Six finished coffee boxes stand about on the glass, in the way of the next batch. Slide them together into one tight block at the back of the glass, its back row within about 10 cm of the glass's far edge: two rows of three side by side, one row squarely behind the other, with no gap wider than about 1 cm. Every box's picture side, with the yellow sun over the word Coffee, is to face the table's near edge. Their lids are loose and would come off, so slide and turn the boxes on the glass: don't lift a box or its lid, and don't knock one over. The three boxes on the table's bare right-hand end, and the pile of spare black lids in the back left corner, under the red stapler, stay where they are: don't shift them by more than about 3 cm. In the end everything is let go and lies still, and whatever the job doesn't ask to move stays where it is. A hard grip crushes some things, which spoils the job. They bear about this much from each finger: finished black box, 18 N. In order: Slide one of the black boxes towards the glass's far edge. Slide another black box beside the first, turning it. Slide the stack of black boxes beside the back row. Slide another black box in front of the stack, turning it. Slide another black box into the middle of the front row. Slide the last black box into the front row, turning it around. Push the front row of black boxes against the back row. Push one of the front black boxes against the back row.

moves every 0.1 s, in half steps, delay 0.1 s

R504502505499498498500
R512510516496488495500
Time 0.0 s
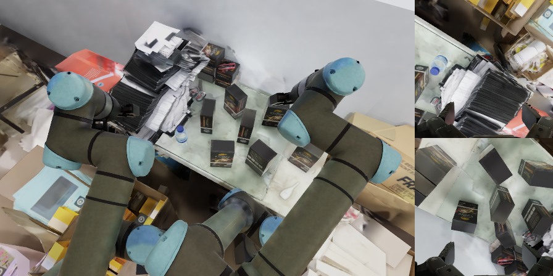C560 R567657377497587549400501492088 L429661364495589545400498492087

R525520535490476489500
R539532554486464485500
R548548573482454480500
R552566586479444479500
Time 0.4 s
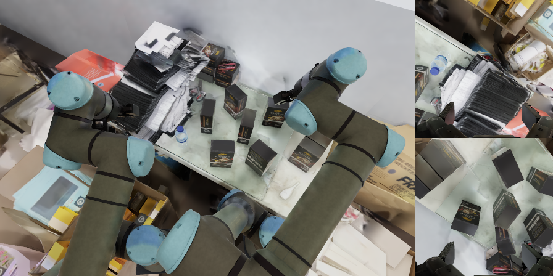C560 R572662383495590543403507476088 L429661364495589545400498492087

R551584598475436476500
R550600605475430476500
R542616613474426477500
R534628610474426482500
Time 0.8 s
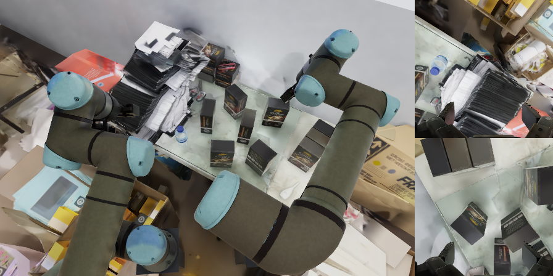C560 R581678401495596526423513438088 L429661364495589545400498492087

R523636604474428483500
R513636593478430486500
R506630582479436488500
R500614566482448491500
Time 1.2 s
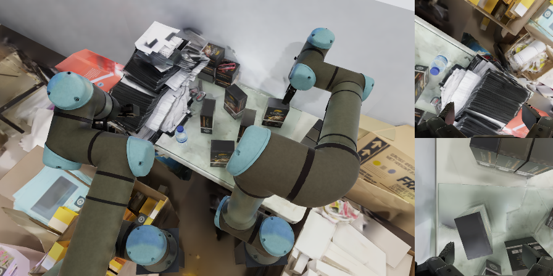C560 R585702419497600509460507409088 L429661364495589545400498492087

R499590549486460493500
R497556530492476497500
R500522513497488499500
R500504504
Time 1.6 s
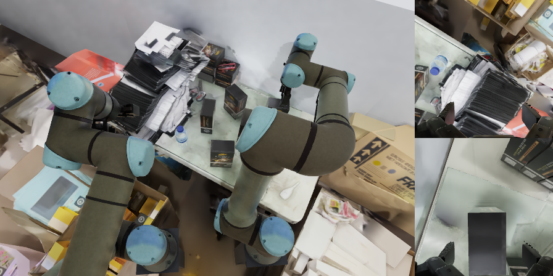C560 R585717427499600500482500402088 L429661364495589545400498492087

hold
hold
hold
R499510498500500500492
R497520499500500500492
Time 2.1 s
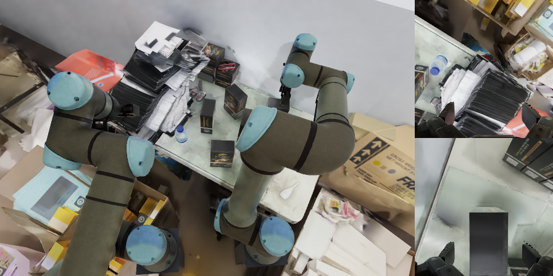C560 R585718428500600500483500401088 L429661364495589545400498492087

R496526497500500500493
R497524499
R497522499
R498522501
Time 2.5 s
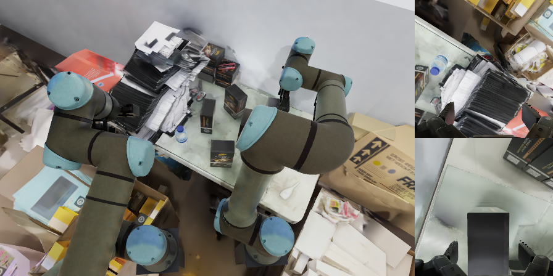C560 R585721428500600500483500401080 L429661364495589545400498492087

R499520498
R499520498
R499518498
R500516500
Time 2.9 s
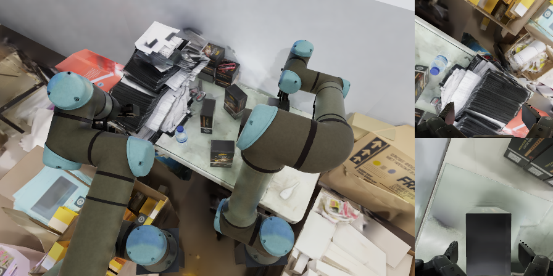C560 R585724427500600500483500401080 L429661364495589545400498492087

R500514500
R500514500
R500514500
R500512500
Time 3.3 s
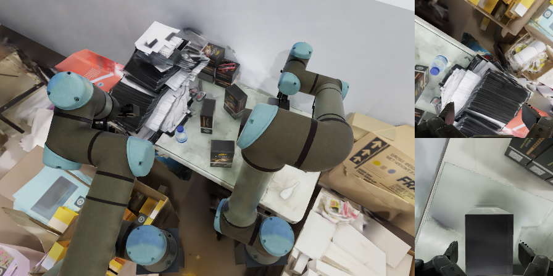C560 R585726428500600500483500401080 L429661364495589545400498492087

R500510500
R499510498
R499510498
R499510498
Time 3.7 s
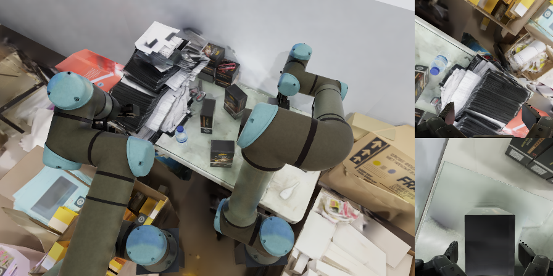C560 R585728428500600500483500401080 L429661364495589545400498492087

R500508500
R500508500
R500508500
R500510500
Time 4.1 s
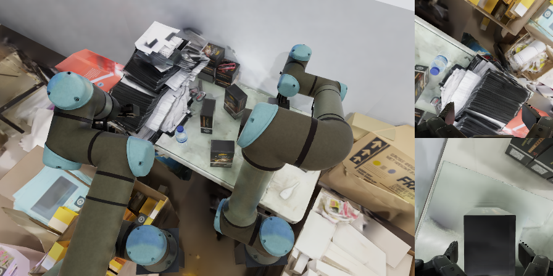C560 R585729428500600500483500401080 L429661364495589545400498492087

R500510500
R499510498
R499508498
R499508498
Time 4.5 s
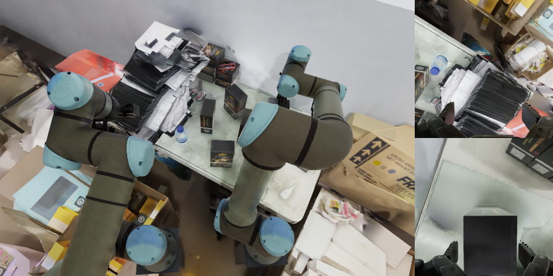C560 R585730428500600500483500401080 L429661364495589545400498492087

R500506500
R500506500
R500504500
hold
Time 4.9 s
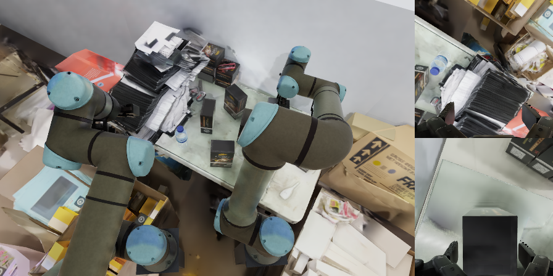C560 R585730427500600500483500401080 L429661364495589545400498492087

hold
hold
R500502500500500500480
R500500500500500500480
R500500500500500500481
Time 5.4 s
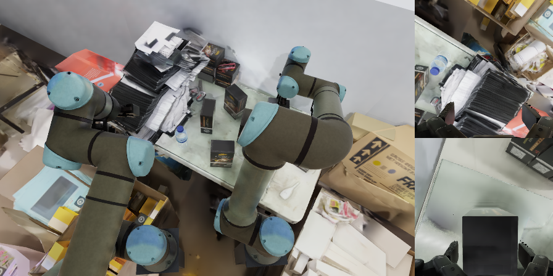C560 R585731427500600500483500401072 L429661364495589545400498492087

hold
hold
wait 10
R506500508500504500500
R514500515500510500500
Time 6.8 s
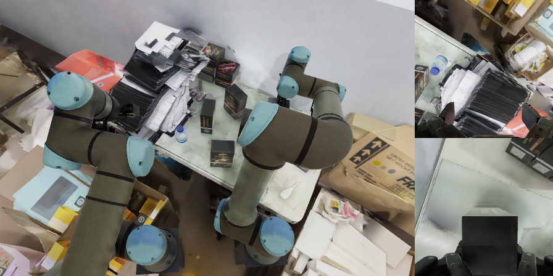C560 R584731427500600500483500401060 L429661364495589545400498492087

R519500522500514500500
R520500519500514500500
R518502520500512500500
R520502519500514500500
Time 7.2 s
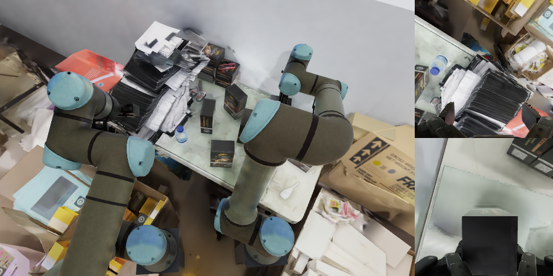C560 R588731431500600500475500403060 L429661364495589545400498492087

R519502522500514500500
R520500519500514500500
R513500514500508500500
R512500512500508500500
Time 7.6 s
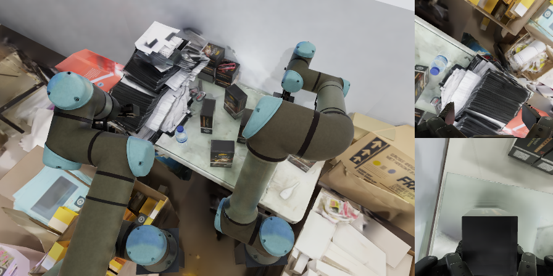C560 R591731434500600500468500405060 L429661364495589545400498492087

R510502513498508501500
R513502514498510501500
R512502512500508500500
R511500510500508500500
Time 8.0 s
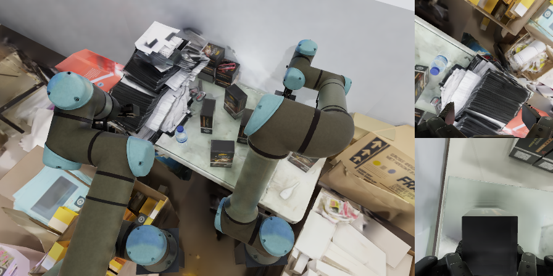C560 R593731437499600500463500407060 L429661364495589545400498492087

R511500510499506498500
R509500509499506498500
R509502509500506500500
R507502510500506500500
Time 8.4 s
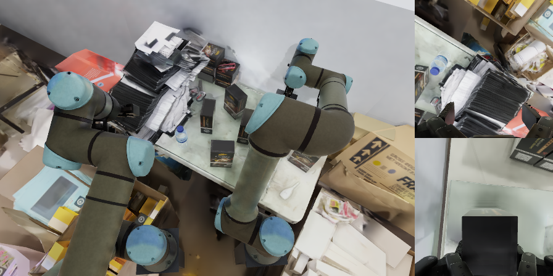C560 R595731439500600500460500408060 L429661364495589545400498492087

R509502509
R507500506500504500500
R504500505
R504500505500506500500
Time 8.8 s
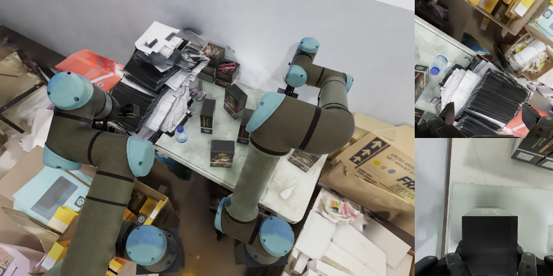C560 R596731440500600500457500410060 L429661364495589545400498492087

R504502505
R504502505
R504502503
R504500505500502500500
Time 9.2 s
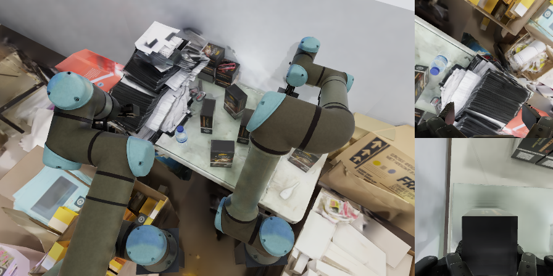C560 R597731441500600500455500411060 L429661364495589545400498492087

R504500505
R504500505500504500500
R504502503
R505502502500504500500
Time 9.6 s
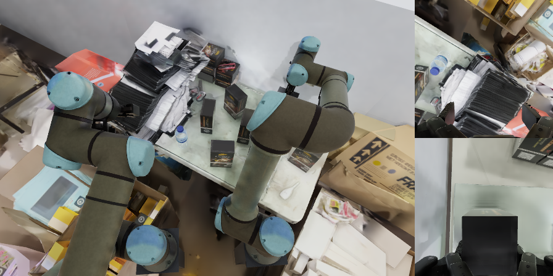C560 R597731442500600500454500411060 L429661364495589545400498492087

R506502504
R504500505500504500500
R504500505
R504500503
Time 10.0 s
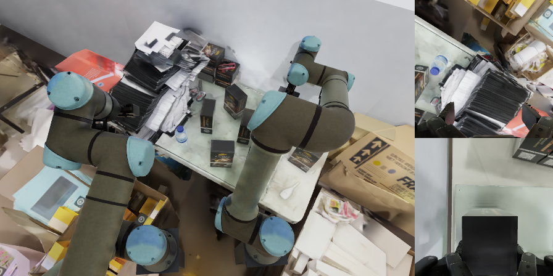C560 R598731443500600500452500412060 L429661364495589545400498492087

hold
hold
hold
hold
R500500500500502500520
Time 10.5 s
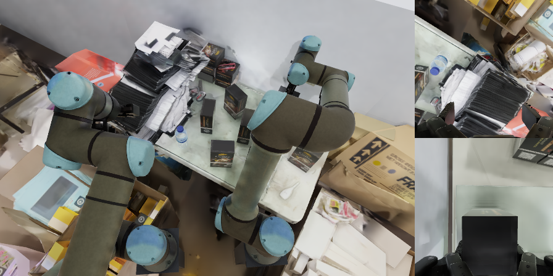C560 R598731443500600500452500412060 L429661364495589545400498492087

R500498500500502500520
R500492500500502500519
R500486500500500500506
R500464500
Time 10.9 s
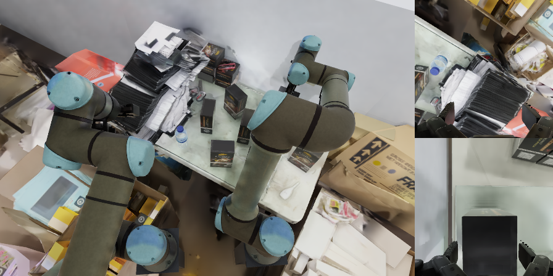C560 R598730443500600500451500413080 L429661364495589545400498492087

R500446500
R500430500
R500428500
R500450500
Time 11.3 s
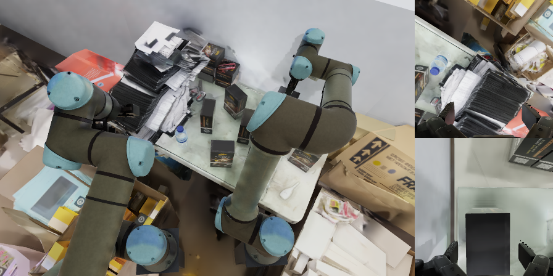C560 R598722443500600499451499413080 L429661364495589545400498492087

R500476500
hold
hold
hold
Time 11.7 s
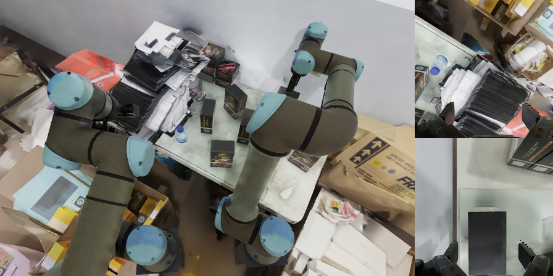C560 R598717443500600500451500413080 L429661364495589545400498492087

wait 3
R497500499
R492500497500506500500
R480498492500512500500
R467498487500520500500
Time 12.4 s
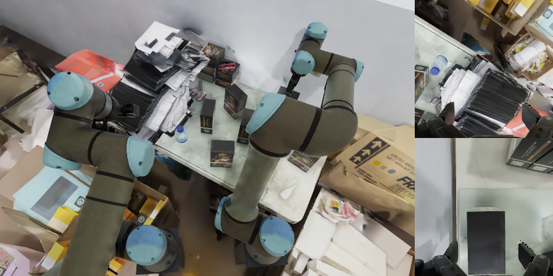C560 R598717442500600500449500414080 L429661364495589545400498492087

R457496483500524500500
R449498478500532500500
R443498474500536500500
R438498467500540500500
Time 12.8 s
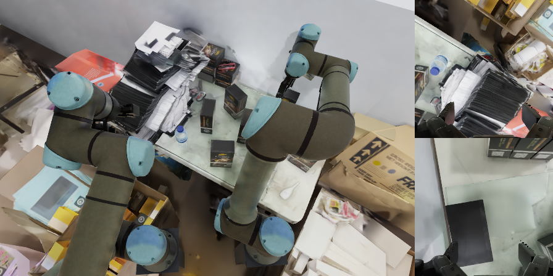C560 R590716439500600500435500424080 L429661364495589545400498492087

R433498466500542500500
R430500460500546500500
R429500458500548500500
R428502455500550500500
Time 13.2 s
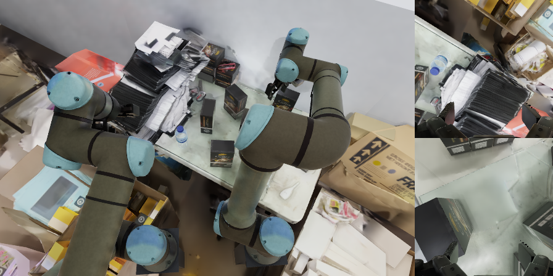C560 R578716432500600500417500445080 L429661364495589545400498492087

R428502452500550500500
R429504449500550500500
R433504448500548500500
R436506449500548500500
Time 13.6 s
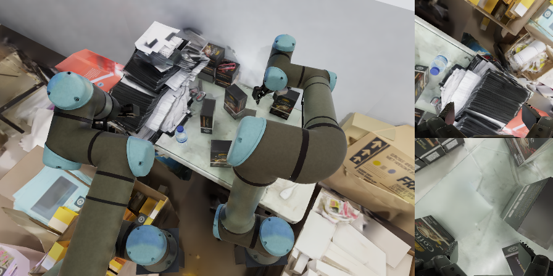C560 R566717424500600500405500470080 L429661364495589545400498492087

R441506451500546500500
R446506452500544500500
R452506454500538500500
R458506458500534500500
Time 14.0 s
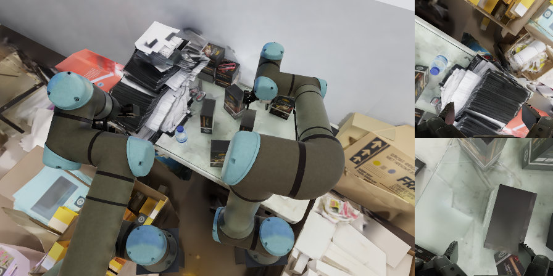C560 R554718414500600500400500502080 L429661364495589545400498492087

R465506464500530500500
R471506472499524498500
R479506479499518498500
R488504488500510500500
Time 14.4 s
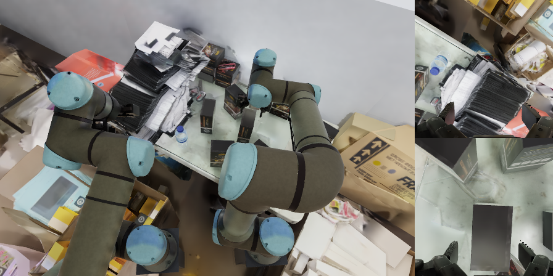C560 R549719408500600500402500519080 L429661364495589545400498492087

R495500494
hold
hold
hold
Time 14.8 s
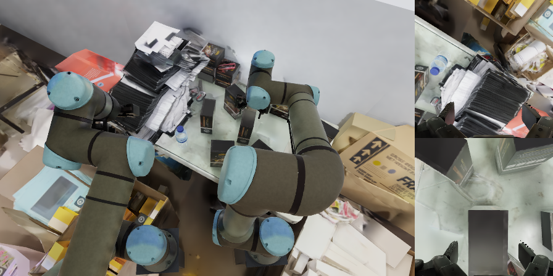C560 R547719407500600500403500524080 L429661364495589545400498492087

hold
R499510498
R497518499
R497522499
R497520499
R500520500
R500520500
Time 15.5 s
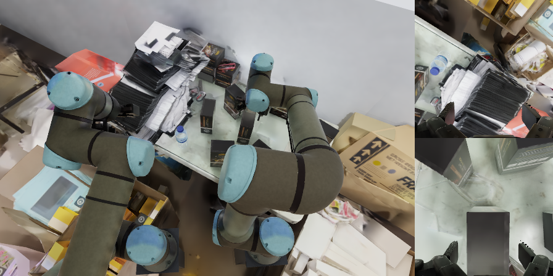C560 R547722406500600500403500524080 L429661364495589545400498492087

R500520500
R500516500
R500516500
R500514500
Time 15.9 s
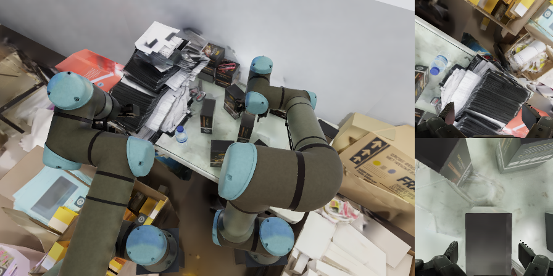C560 R547725406500600500403500524080 L429661364495589545400498492087

R500514500
R501512502
R500510500
R500510500
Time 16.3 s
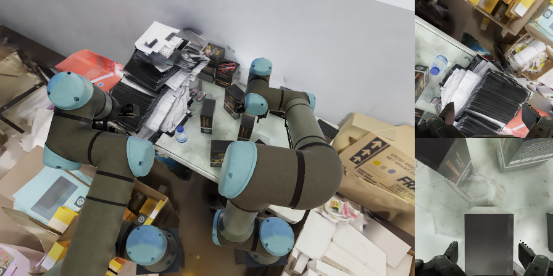C560 R547727406500600500403500524080 L429661364495589545400498492087

R500510500
R501510502
R500508500
R500508500
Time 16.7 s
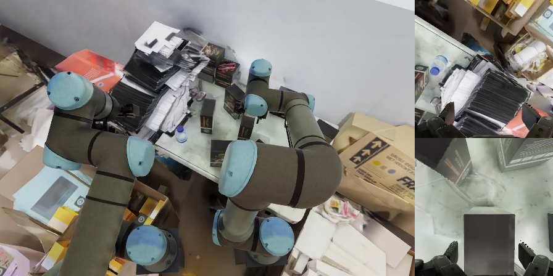C560 R547728406500600500403500524080 L429661364495589545400498492087

R500508500
R500508500
R500508500
R500508500
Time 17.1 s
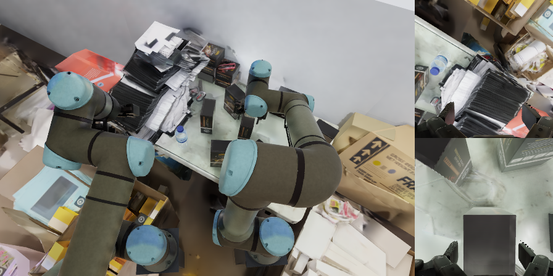C560 R547729406500600500403500524080 L429661364495589545400498492087

R500508500
R500508500
R500508500
R501506502
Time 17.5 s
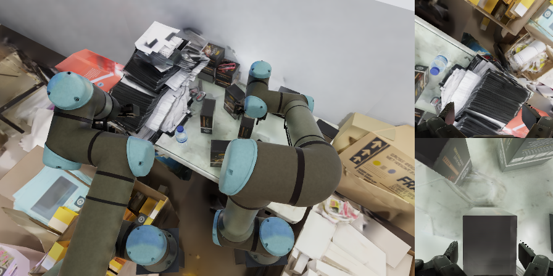C560 R547730406500600500403500524080 L429661364495589545400498492087

R500504500
hold
hold
hold
R501502502500500500480
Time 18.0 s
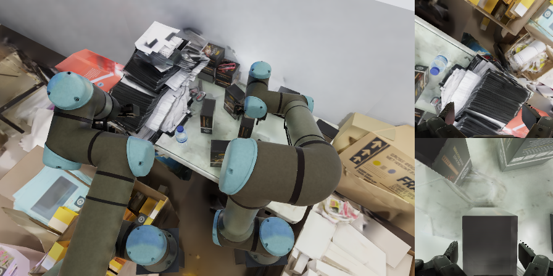C560 R547730406500600500403500524080 L429661364495589545400498492087

R500502500500500500480
R500502500500500500481
hold
hold
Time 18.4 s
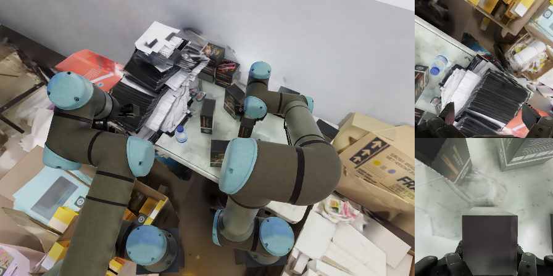C560 R547731406500600500403500524060 L429661364495589545400498492087

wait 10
R507500510
R513500518500496500500
R519500526
R519500526500494500500
R519500526
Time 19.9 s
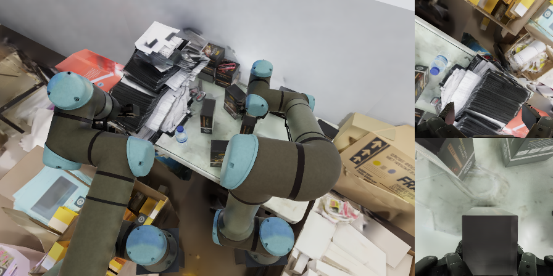C560 R549731409500600500402500522060 L429661364495589545400498492087

R519500526500494500500
R519500526
R519500526500494500500
R519500526
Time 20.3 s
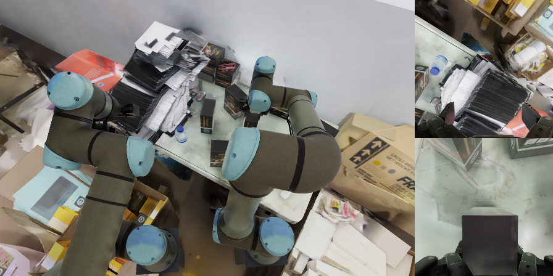C560 R553731414500600500402500519060 L429661364495589545400498492087

R519500526500494500500
R519500526500494500500
R518500525500492500500
R519500526500492500500
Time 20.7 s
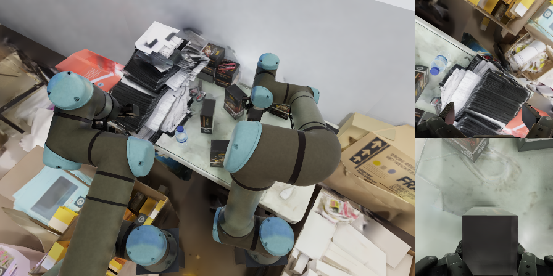C560 R555731418500600500401500516060 L429661364495589545400498492087

R517500527500490500500
R517500527500488500500
R516500528498486501500
R516500528498482501500
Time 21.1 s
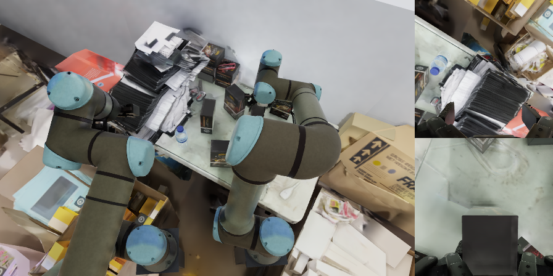C560 R559731423500600500400500509060 L429661364495589545400498492087

R514500529500480500500
R514500529500476500500
R513500532500472500500
R510500531500468500500
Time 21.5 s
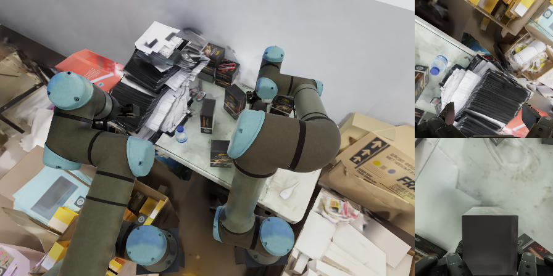C560 R561731427500600500400500497060 L429661364495589545400498492087

R507500530500466500500
R507500528500466500500
R505500529500466500500
R504500527500468500500
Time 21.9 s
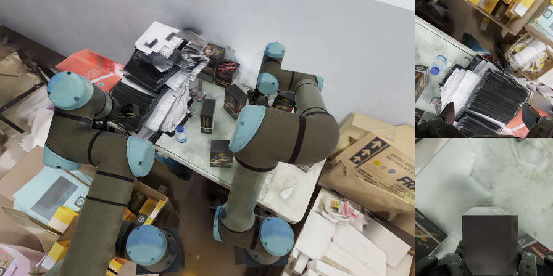C560 R563731433500600500403500474060 L429661364495589545400498492087

R504500527500466500500
R503500525500466500500
R503500525500466500500
R501500526500466500500
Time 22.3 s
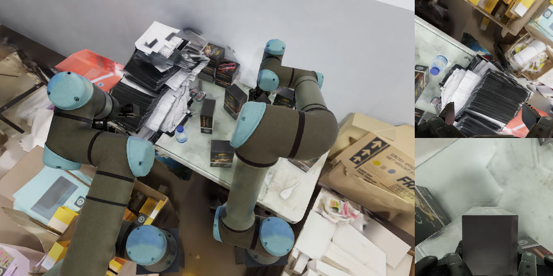C560 R564731437500600500411500454060 L429661364495589545400498492087

R502500528500466500500
R505500529500466500500
R506500531500466500500
R507500530500468500500
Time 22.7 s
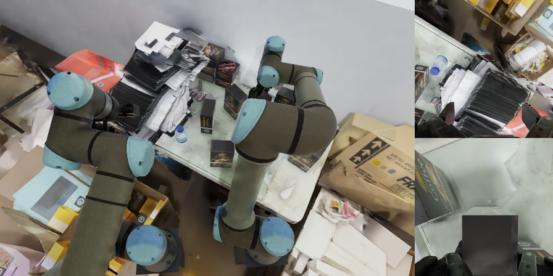C560 R564731441500600500421500438060 L429661364495589545400498492087

R508500531500470500500
R510500531500472500500
R512500530500474500500
R509500518500484500500
